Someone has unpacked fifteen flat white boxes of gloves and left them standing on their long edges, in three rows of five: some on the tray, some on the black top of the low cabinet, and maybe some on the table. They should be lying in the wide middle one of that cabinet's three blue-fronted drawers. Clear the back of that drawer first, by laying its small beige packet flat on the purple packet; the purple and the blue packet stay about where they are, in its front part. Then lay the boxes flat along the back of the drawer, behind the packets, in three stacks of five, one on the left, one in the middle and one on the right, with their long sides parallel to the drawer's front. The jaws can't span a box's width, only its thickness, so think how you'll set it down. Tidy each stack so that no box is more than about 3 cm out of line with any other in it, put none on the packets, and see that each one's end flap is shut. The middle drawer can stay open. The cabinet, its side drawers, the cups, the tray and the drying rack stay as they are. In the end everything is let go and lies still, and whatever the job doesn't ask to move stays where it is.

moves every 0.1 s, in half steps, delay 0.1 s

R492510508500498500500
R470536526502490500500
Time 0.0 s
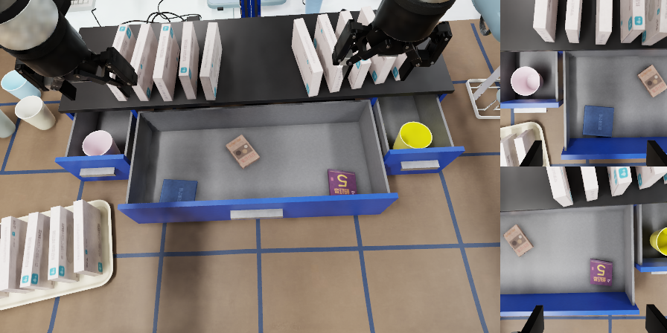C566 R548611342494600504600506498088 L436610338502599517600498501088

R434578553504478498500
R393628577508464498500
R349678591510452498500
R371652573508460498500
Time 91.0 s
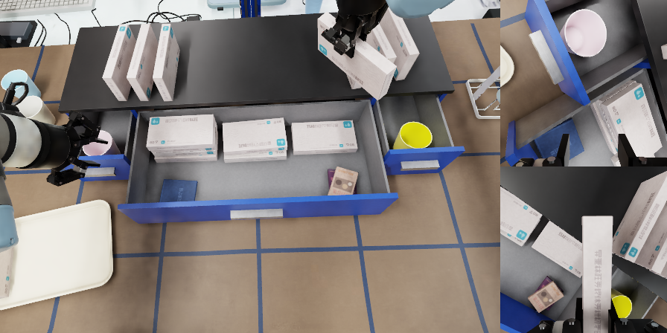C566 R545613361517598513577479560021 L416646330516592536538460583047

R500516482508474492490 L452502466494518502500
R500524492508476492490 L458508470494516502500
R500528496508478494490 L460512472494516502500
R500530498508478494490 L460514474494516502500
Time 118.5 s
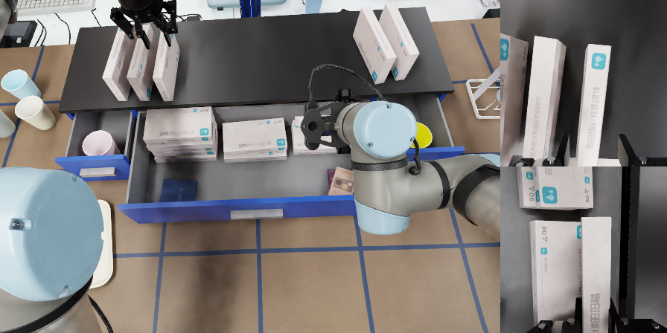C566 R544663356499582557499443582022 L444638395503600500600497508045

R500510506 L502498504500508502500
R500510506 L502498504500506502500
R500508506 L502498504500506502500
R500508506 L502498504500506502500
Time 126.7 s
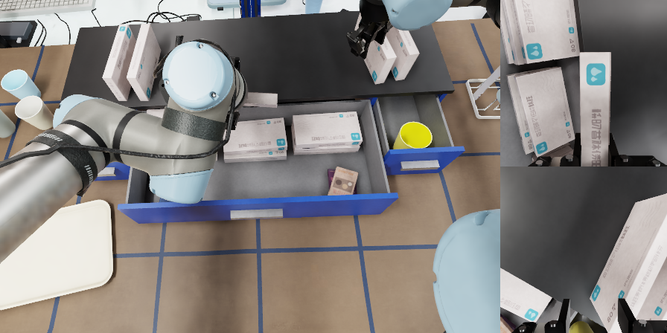C566 R564640387515598511579481558045 L489641358505584553508446584022

R514496530494524508500 L520546482508482500490
R514496528494522508500 L518546482506484500490
R516496528494522508500 L520546482504488500490
R516496528494522508500 L520546482502492500490
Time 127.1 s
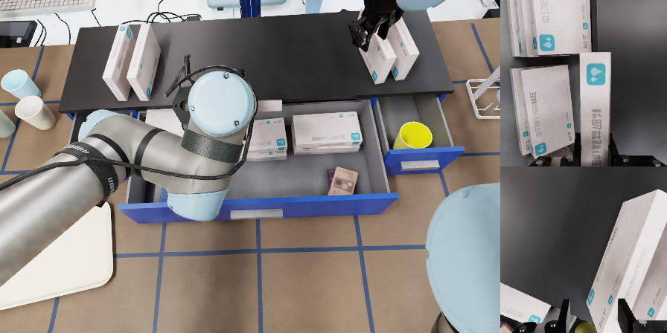C566 R565639391513599508585485550045 L491646356501582557501443582022

R516496528494522508500 L520546482
R514496528494522510500 L520546482
R514498528496522510500 L520546482
R510498522496518508500 L514538486
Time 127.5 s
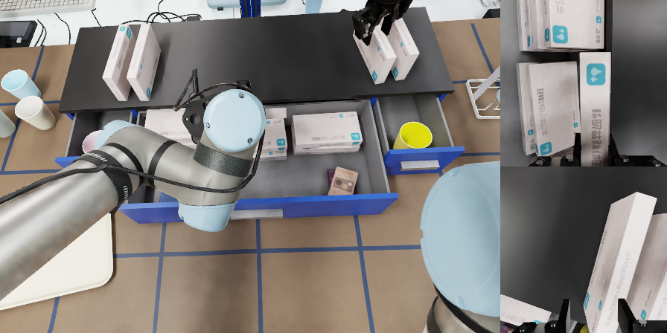C566 R567639394510599505590489543045 L494651354499582557499443582022

R510498520496516506500 L512536494
R510498518498516506500 L508534500
R510498518498516506500 L508534504
R510498518498516506500 L506534506
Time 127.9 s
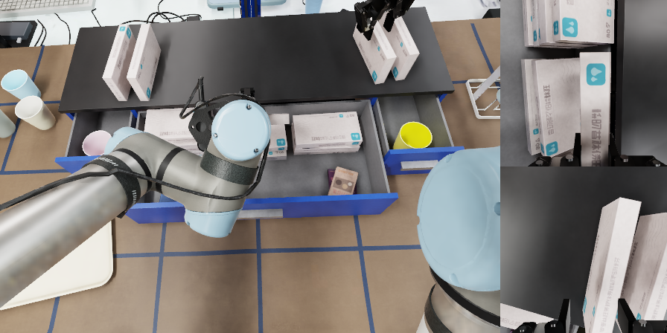C566 R569638397507600503593492536045 L495655353499582557499443582022

R510498518498514506500 L506532506
R508498516498514506500 L504530506
R508500516498512504500 L504528504
R508500514498510504500 L504526504
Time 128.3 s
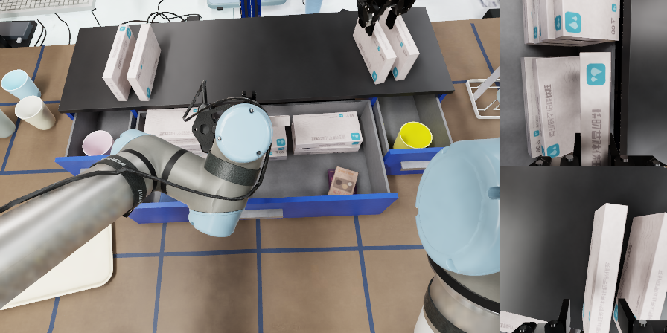C566 R570638399505600502595495531045 L496658354499582557499443582022

R506500512498510504500 L504524504
R504500510498508504500 L502520502
R504500508498506504500 L502518504
R504500508498506502500 L502516504
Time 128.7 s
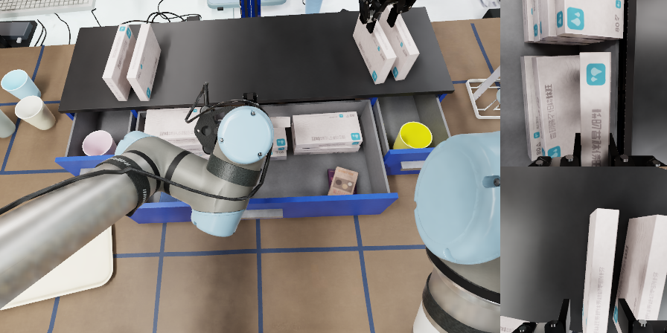C566 R570638400503600501596496527045 L496661354499582557499443582022

R504500508498506502500 L500516504
R504500506498506502500 L500514506
R504500506498506502500 L500514506
R504500506 L500512506
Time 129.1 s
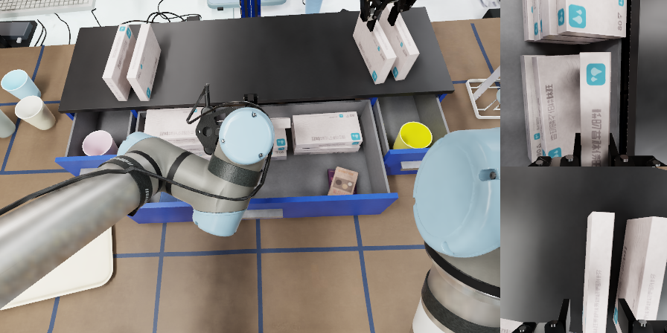C566 R571638401502600501597497525045 L497662355499582557499443582022

R504500506 L500512506
R504500506500504502500 L500510506
R502500504 L500510506
R502500504500504502500 L500510506
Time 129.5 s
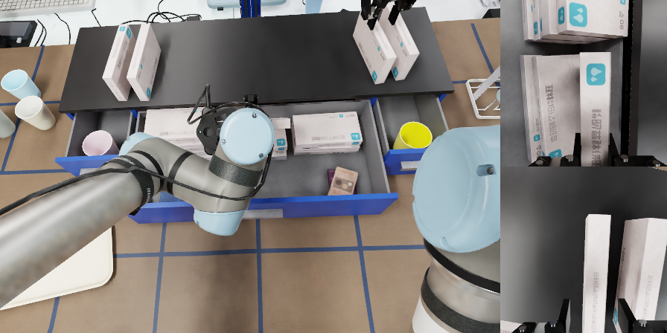C566 R571638402502600500597498523045 L497663355499582557499443582022

R502500504498504502500 L498510506
R502500506498504502500 L498510506
R504500504498504502500 L498510506
R504500504498504502500 L500510506
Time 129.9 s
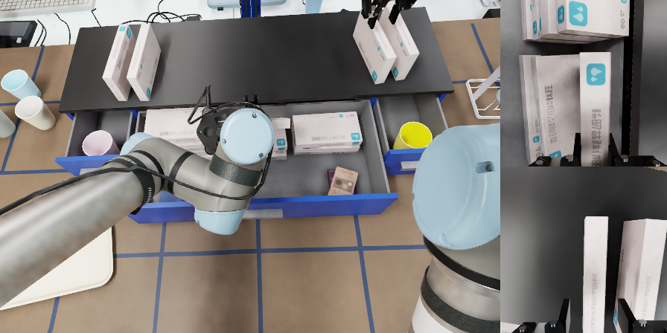C566 R571637403501600500598499521045 L496664356499582557499443582022

R504500504500504502500 L500510506
R502500504 L500508506
L500506506
L500504504
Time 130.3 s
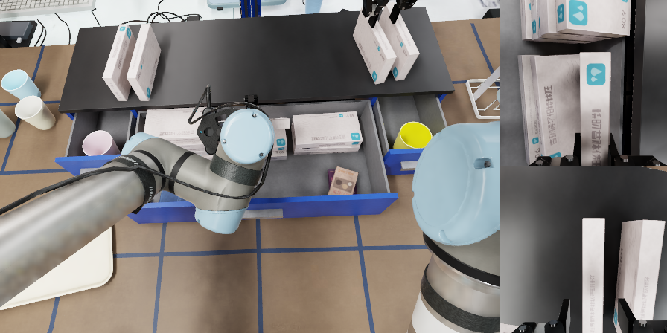C566 R572637403500600500598500520045 L497665356499582557499443582022

L500504504
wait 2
R500514500 L498512508
R500526500 L498520514
R500536500 L498530520
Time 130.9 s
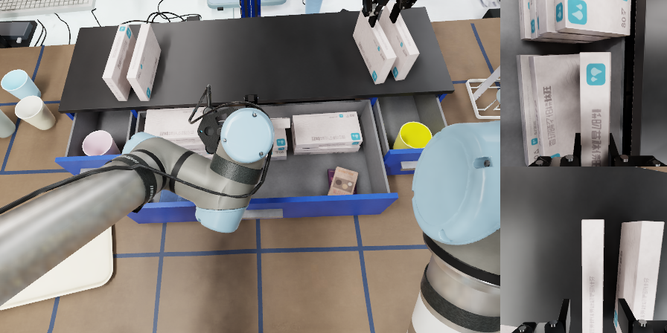C566 R572638403500600500598500519045 L496666357499582557499443582022

R500544498 L500534524
R500546498 L500538526
R500546498 L500538526
R500546498 L500530520
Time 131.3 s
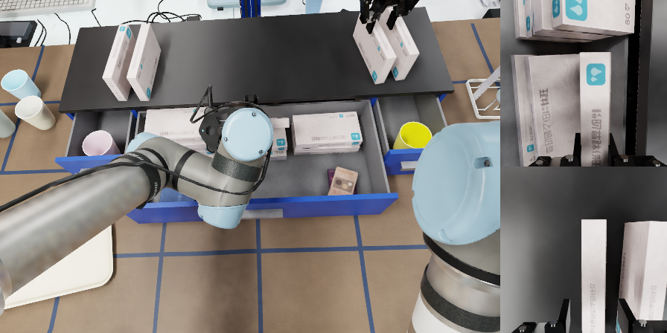C566 R572643404500600500598500519045 L496670360499582557499443582022

R500546498 L500520514
R500532498500500500465 L500512508500500500533
R500518498500500500465 L500506504500500500533
R500506498500500500465 L500502500500500500533
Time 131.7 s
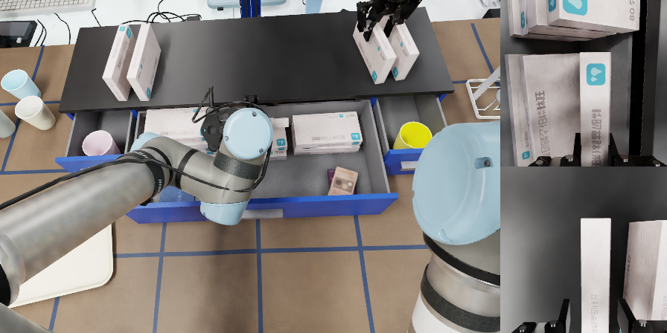C566 R572648404500600500598500519045 L496672362499582557499443582022

R500498498 L500500498500500500533
R500496498500500500476 L500512498500500500525
R500494498500500500488 L500524496500500500509
R500494498500500500489 L500536496
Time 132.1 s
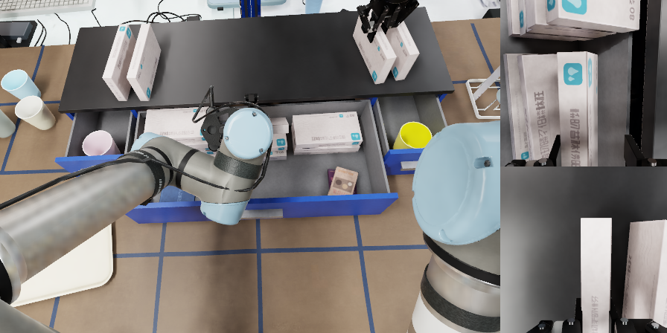C566 R572649404500600500598500519022 L496673362499582557499443582055

R500492498500500500489 L500544494
R500486498 L500546494
R500482498 L500548494
R500476498 L500538482
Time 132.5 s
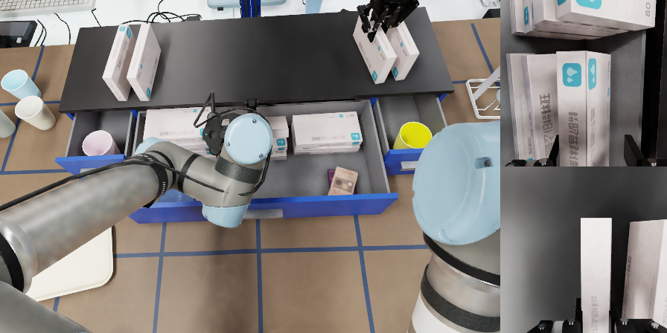C566 R572649404500600500598500519022 L496677362499582557499443582055

R500474498 L500526472
R500476498 L502514460
R500482498 L502506454
R500488498 L502500462
